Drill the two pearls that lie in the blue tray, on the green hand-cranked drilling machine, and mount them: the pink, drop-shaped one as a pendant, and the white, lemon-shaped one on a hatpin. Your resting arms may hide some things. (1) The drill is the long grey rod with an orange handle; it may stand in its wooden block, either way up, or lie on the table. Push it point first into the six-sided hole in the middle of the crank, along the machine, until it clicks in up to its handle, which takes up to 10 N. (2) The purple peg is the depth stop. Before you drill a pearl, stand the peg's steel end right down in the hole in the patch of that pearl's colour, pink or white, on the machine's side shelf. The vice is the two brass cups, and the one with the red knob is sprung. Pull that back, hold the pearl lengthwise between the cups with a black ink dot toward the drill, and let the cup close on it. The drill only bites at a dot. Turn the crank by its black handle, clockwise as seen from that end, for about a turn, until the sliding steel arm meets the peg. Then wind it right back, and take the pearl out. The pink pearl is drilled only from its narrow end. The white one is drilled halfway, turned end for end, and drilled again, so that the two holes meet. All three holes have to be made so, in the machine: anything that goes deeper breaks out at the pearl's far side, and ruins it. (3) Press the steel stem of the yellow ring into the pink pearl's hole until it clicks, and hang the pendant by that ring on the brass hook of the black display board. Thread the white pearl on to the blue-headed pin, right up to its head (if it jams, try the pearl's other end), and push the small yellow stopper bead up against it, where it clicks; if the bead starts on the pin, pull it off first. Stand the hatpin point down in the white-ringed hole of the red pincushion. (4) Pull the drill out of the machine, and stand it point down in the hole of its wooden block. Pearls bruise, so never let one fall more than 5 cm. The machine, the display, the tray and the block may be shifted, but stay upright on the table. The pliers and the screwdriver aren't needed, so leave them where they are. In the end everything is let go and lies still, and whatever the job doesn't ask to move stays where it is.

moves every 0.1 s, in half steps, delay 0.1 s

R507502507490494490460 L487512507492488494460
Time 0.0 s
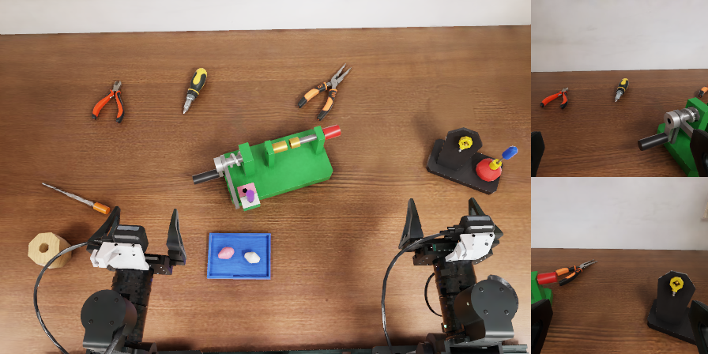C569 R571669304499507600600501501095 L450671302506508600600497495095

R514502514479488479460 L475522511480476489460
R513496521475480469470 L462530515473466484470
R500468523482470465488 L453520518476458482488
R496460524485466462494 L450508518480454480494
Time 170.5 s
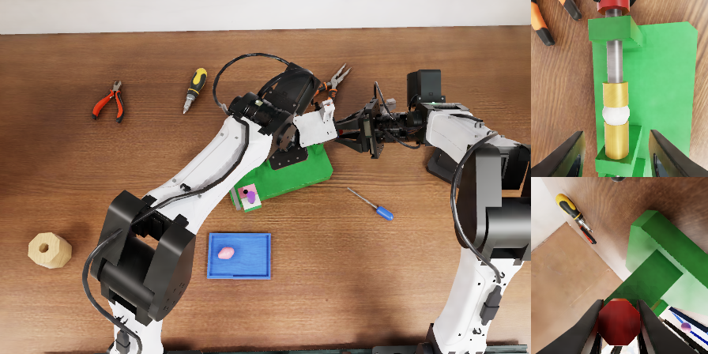C569 R532699351411543516522570432022 L510691341519593532531526408042

hold
hold
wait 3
L504514504
L506526509
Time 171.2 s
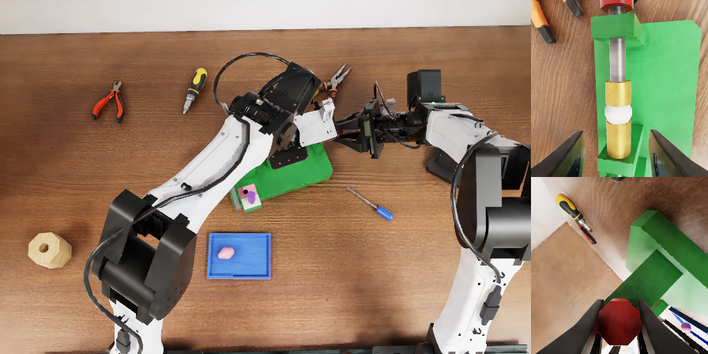C569 R532699351411543516522570432022 L510691341518593533531526409042

L507532510
L507528510
L506522506
L503520503
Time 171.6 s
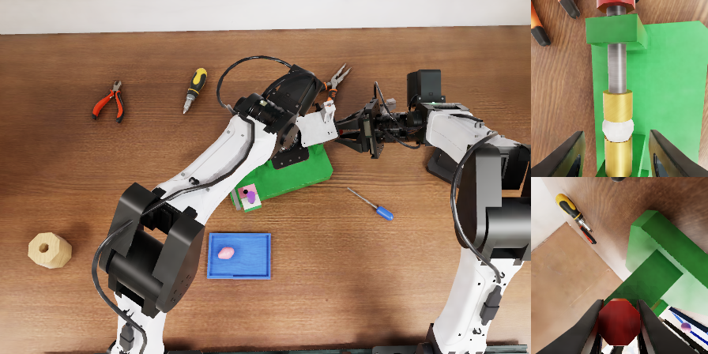C569 R532699351411543516522570432022 L511695342518593532531526409042

L503520503
L501522501
L500522500
L500522500
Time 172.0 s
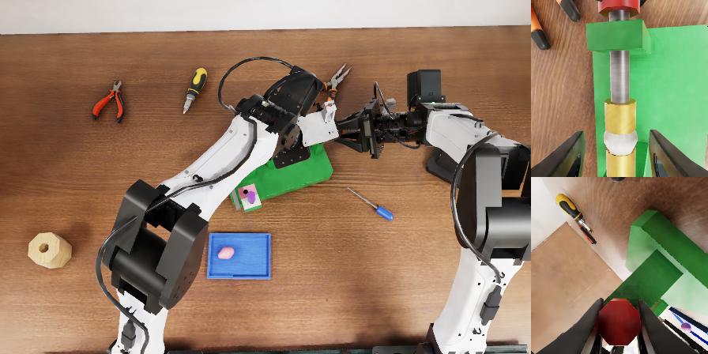C569 R532699351411543516522570432022 L512697344519593533531526409042

L499520499
L497518497
L499514496
L497514494
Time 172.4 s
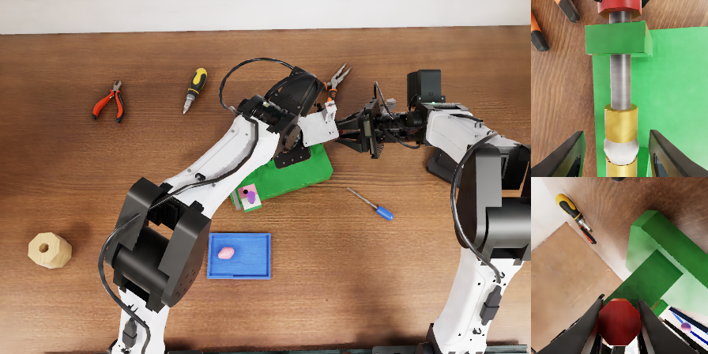C569 R532699351411543516522570432022 L512698344519593533532526409042

L497514494
L497514494
L496514493
L497510494
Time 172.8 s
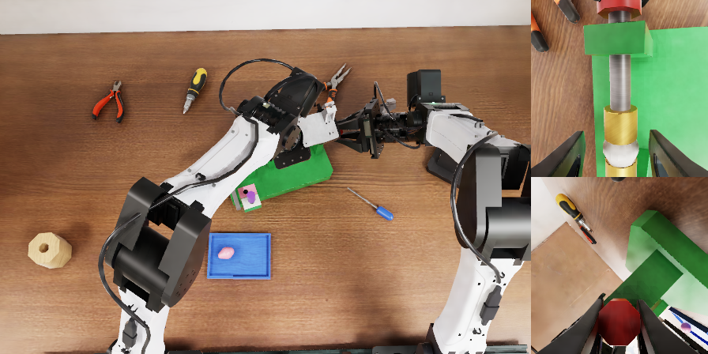C569 R532699351411543516522570432022 L512699344519593533532526409042

L497506497
hold
hold
hold
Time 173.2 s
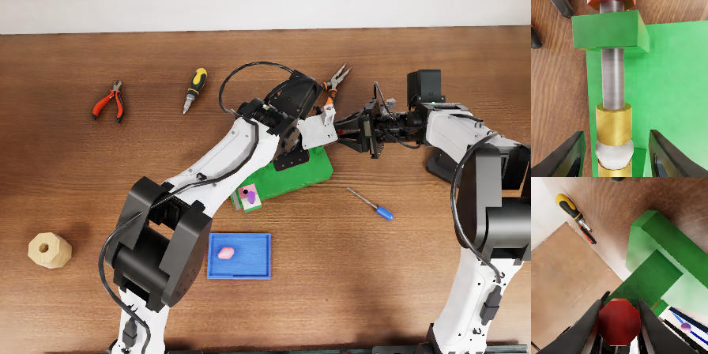C569 R532699351411543516522570432022 L512700343518593532531526409042

hold
L500498500500502500467
L500498500500502500467
L500498500500502500486
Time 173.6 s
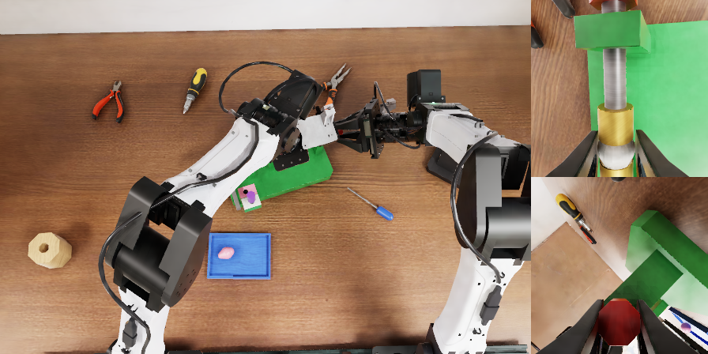C569 R532699351411543516522570432022 L511700344518593533532526409023

L500500497499502499489
L500500497500502500489
L500500497500502500489
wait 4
R510502504 L501494501
R523504509 L503488506
R530506513500500497490 L503488506
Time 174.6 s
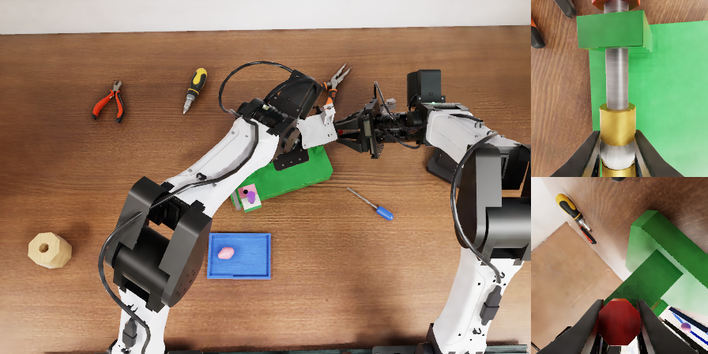C569 R532699351411544516522570432022 L511700344518593533531527409021

R537508517 L503486508
R548510520 L510488510
R554512523504502496490 L517492509
R554512523504502496490 L518494510
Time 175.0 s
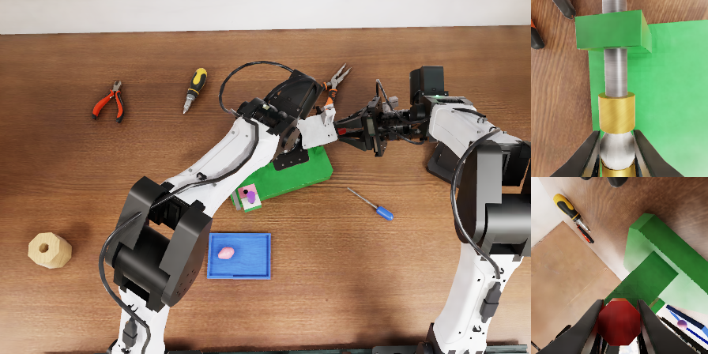C569 R534699351411544514524569431022 L511700344518593533531526409021

R551514523504502496490 L520496509
R549516521506504494490 L523496509
R541516519506504494490 L520496509
R542516520506504494490 L518494507
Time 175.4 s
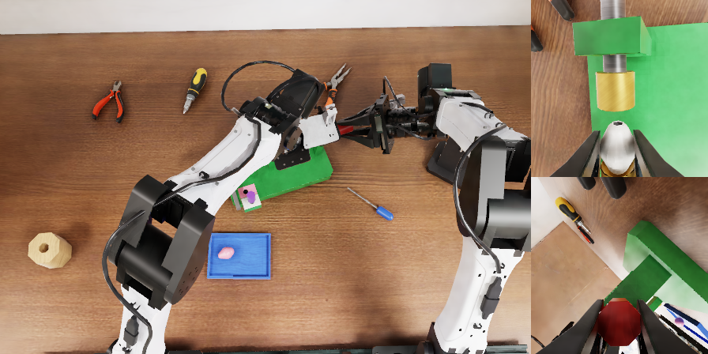C569 R537699352411544513524569431022 L512700344518593532530526408021

R547518521504504493490 L517492506
R551520523504504493490 L517492506
R551520523506504492490 L517492506
R547520521506504492490 L513492504
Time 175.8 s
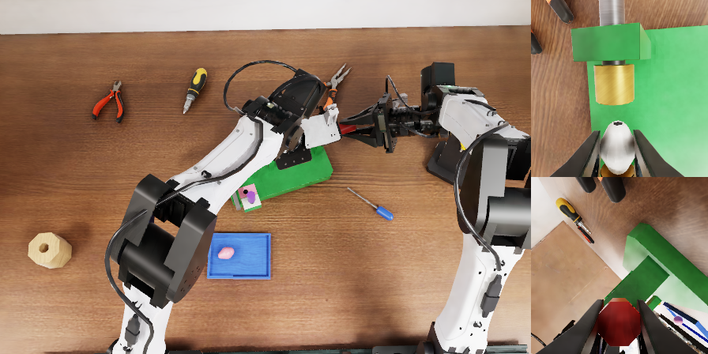C569 R538699353411544512524568431022 L513700344518593532530526408021

R547520521507506490490 L507492504
R547520521507506490490 L499492507
R545520520507506490490 L497494506
R545520520507506490490 L496496504
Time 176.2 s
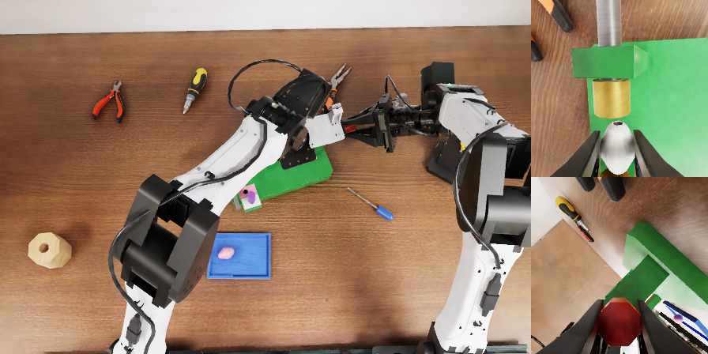C569 R538699353411543511524568431022 L515700344518593533530526408021

R545520520507506490490 L496498504
R545520520507506490490 L497498503
R545520520507506490490
R545520520507506490490
R547520519507506490490
R547520519506506492490
R545520520507506490490 L500488497
R547520521507506490490 L503478494
R545520520507506490490 L503456492
R545520520507506490490 L507436490
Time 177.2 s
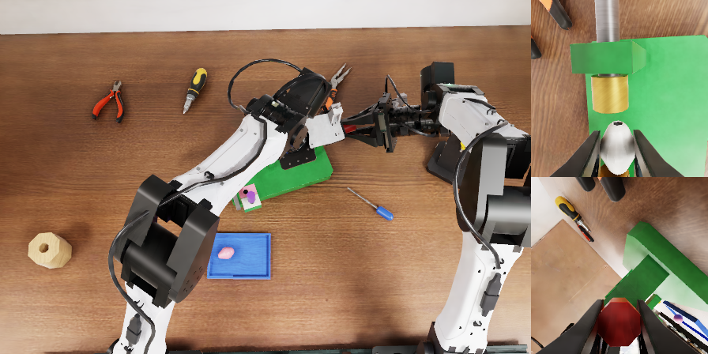C569 R538699353411543511524568431022 L514699344517593531530525408021

R545520520507506490490 L509444494506500497490
R545520520507506490490 L510452499507500496490
R545520520507506490490 L506460500508500497490
R547520519507508490490 L506462500508500497490
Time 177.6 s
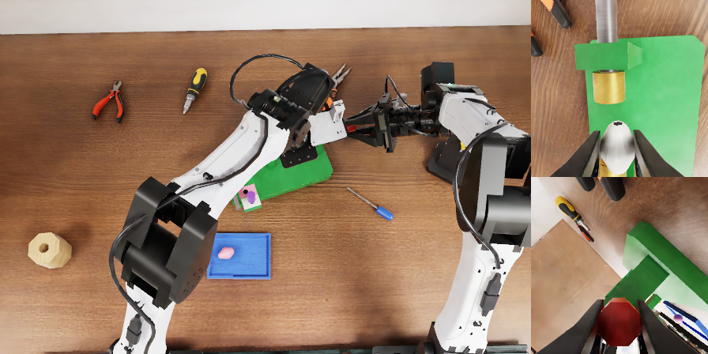C569 R538699353411543511524568431022 L515696343517594530531524408021

R547520519507508490490 L506464500508500497490
R547520519506506492490 L506464500507500496490
R547522519504506490490 L506466500507500496490
R545520520507506490490 L503476500
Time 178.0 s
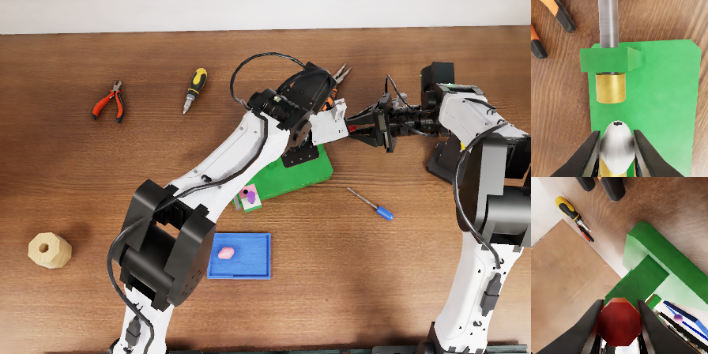C569 R538699353411543511524568431022 L515694343518593531531525408021

R547520521507508490490 L500490500
R545520520507508490490
R547520519507508490490 L499506499
R547520519504508490490 L499504499
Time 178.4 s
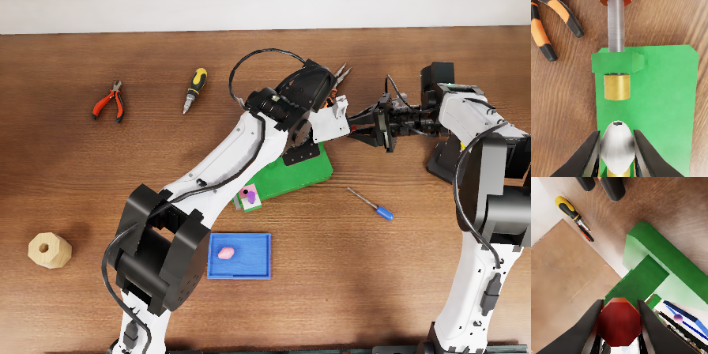C569 R538699353411543511524568431022 L515691343519593533531526409021

R547520519504508490490 L499504499
R547520519507508490490 L499504499
R547520519507508490490 L499504499
R547520519504508490490 L499504499
R547522519504508490490 L499504499
R547520519507508490490 L499504499
R547520519507508490490 L499504499
R547520519504508490490 L499504499
R547520519504508490490 L499504499
R547520519507508490490 L499504499
R547520519507508490490 L499504499
R547520519504508490490 L499504499
R547520519504508490490 L499504499
R547520519507508490490
R547520519507508490490
R547520519504508490490
R534518514506508492490
R521516510506506492490
R508514506504506493490
R499510501504508493490
R494508500503508492490
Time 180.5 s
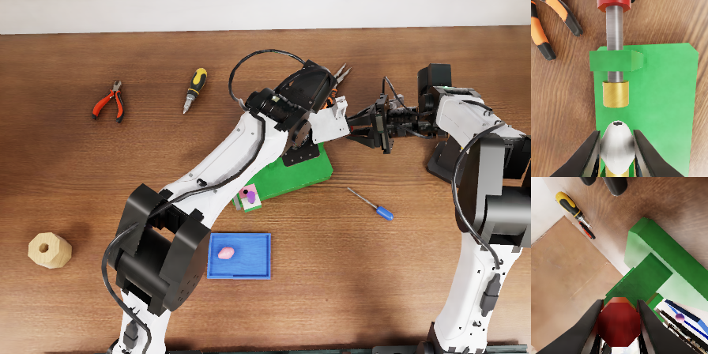C569 R536699352409541511523569431022 L515691342518593533531526409021

R496506499503508492490
R500504500503508492490
R501504501503508492490
R506504503503508492490
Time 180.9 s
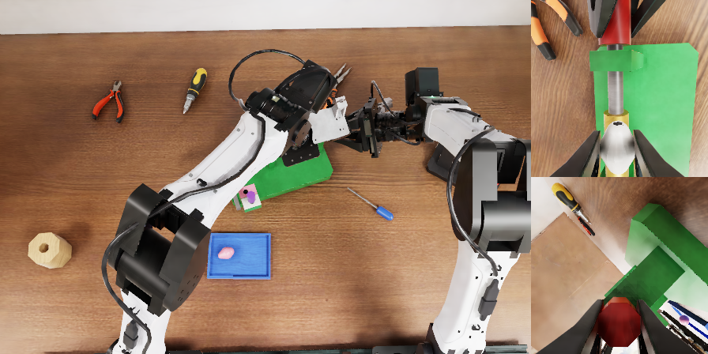C569 R531699350409540511523570432022 L515691342518593533531526409021

R510504504503508492490
R506502503501506493490
R500502500501506493490
R496500499501504493490
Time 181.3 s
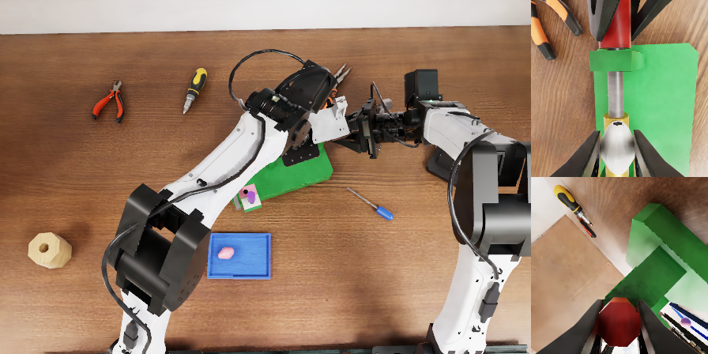C569 R530699350410541513522570432022 L515691342518593533531526409021

R493500499500504494490
R492498497500504494490
R492500497
R492500497
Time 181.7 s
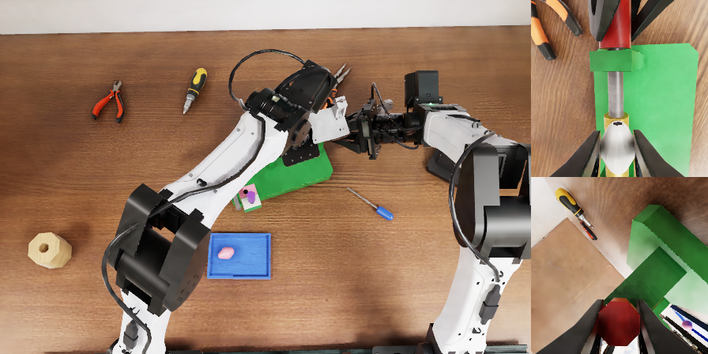C569 R530699350410541515521570432022 L515691342518593533531526409021

R492498497
R492498497
R492498497
R492498497
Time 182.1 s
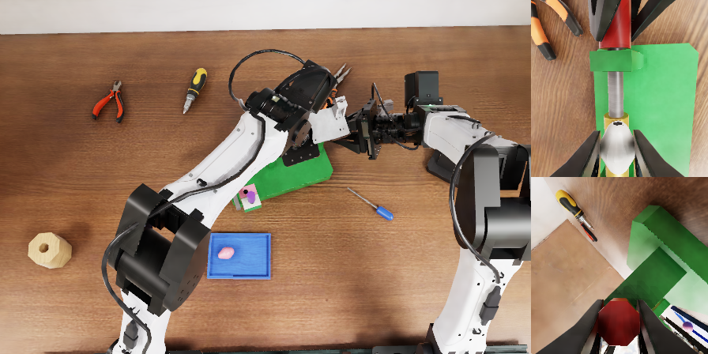C569 R530699350411542516521570432022 L515691342518593533531526409021

R492498497
R492498497
R492498497
R492498497501498499517
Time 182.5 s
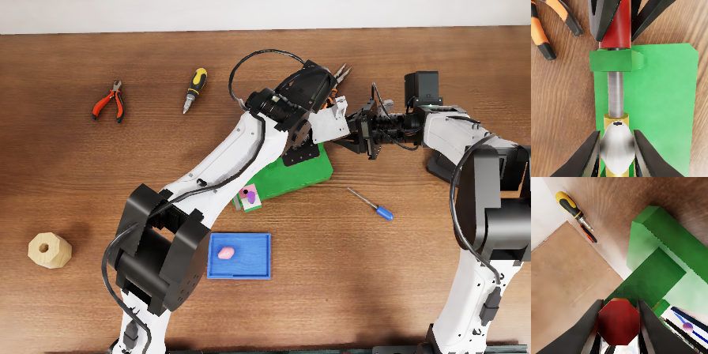C569 R530699350411543516521570431022 L515691342518593533531526409021

R492498497501498499517
R494498497501498499511
hold
R506498500
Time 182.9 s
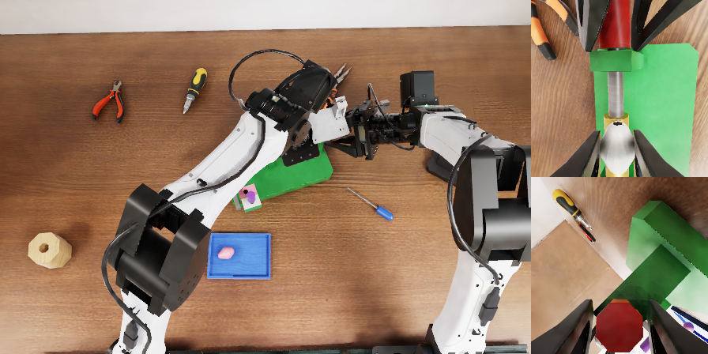C569 R529699350411543515522569431038 L515691342518593533531526409021

R506500500
R506500500
R506500500
R504500501
R504500501
R504500501
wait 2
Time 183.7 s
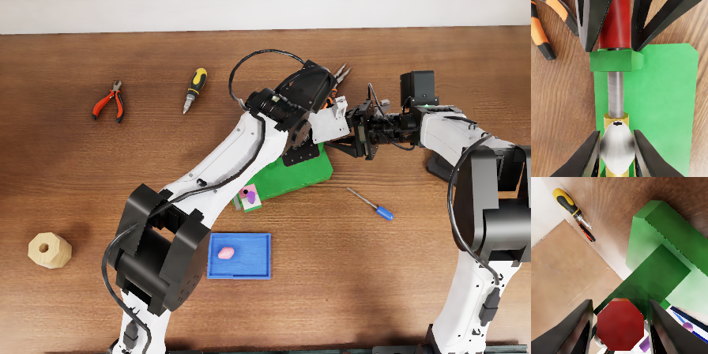C569 R529699350411543515522570432038 L515691342518593533531526409021

R525490492507496496506
R550480485514490492506
R557478486530484485500
R551478495547478482500
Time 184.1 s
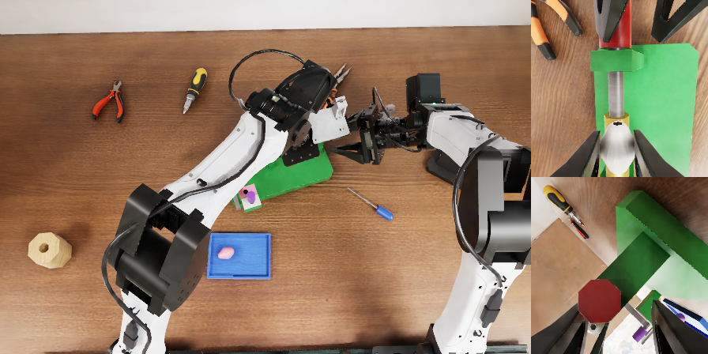C569 R533698346412545512525567431043 L515691342518593533531526409021

R540488492554472478500
R533490490555470476500
R531490489557470475500
R531494483554470475500
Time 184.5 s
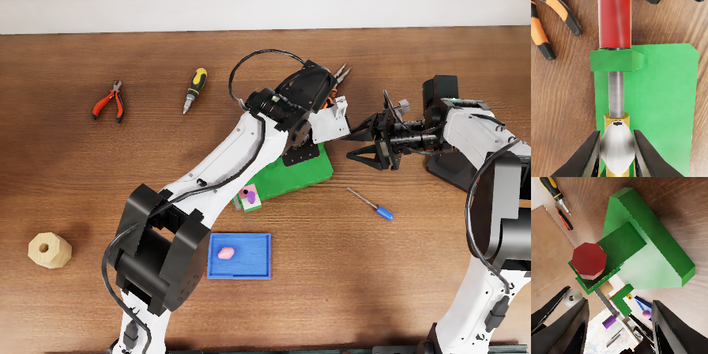C569 R539697342415552511540576449043 L515691342518593533531526409021

R531504472548470475500
R531512466544472473500
R531516466543472475500
R531512466541472473500
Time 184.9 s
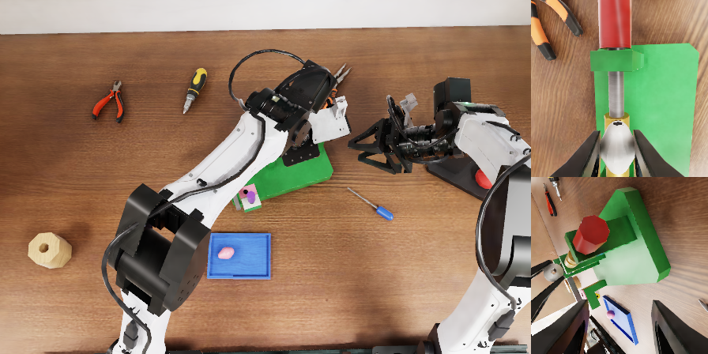C569 R543695338420559513555580476043 L515691342518593533531526409021

R531512466540472475500
R531512466540472475500
R531514466540472475500
R531514469541472473500
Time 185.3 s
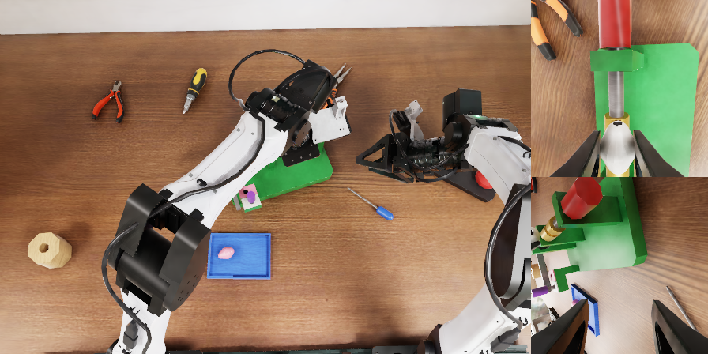C569 R548696331426566515566575500043 L515691342518593533531526409021

R530512470543472475500
R531512469541472476500
R531512469540472475500
R531512469540472475500
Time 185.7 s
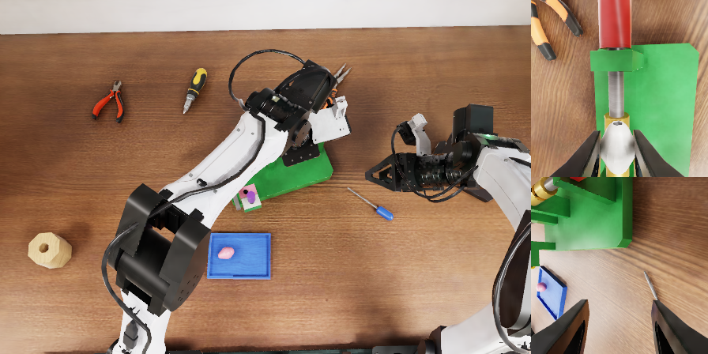C569 R552696325432571520573564524043 L515691342518593533531526409021

R530512470540472475500
R530512470540472475500
R530512470538472473500
R530512470537472475500
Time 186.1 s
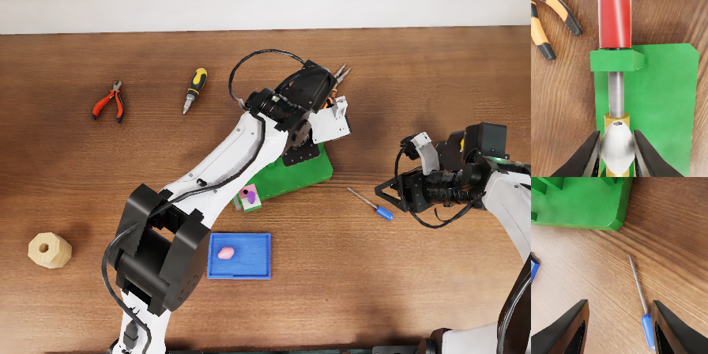C569 R556697320438574527575547546043 L515691342518593533531526409021

R530514470537470475500
R528514469537470475500
R526516469537470475500
R524516473534474478500
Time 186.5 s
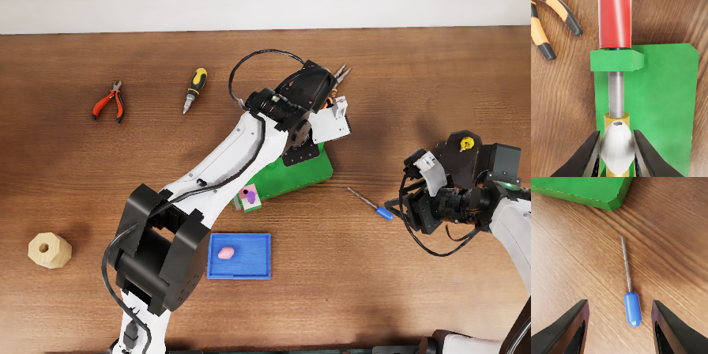C569 R560697314444575534573526564043 L515691342518593533531526409021

R518514482526480483500
R511520489517484489500
R504524496511488492500
R501526496509490494500
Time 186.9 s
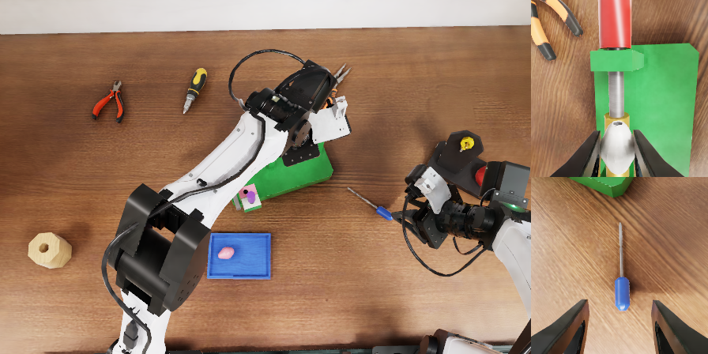C569 R563699311447575540567509574043 L515691342518593533531526409021

R499526496504494496500
R499526496504494496500
R499526496503496497500
R499524496
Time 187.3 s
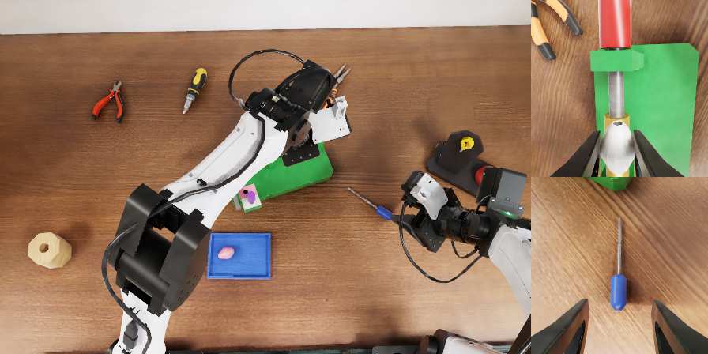C569 R563701310448574542564502577043 L515691342518593533531526409021

R500518497
R500514497
R499514499
R499514499
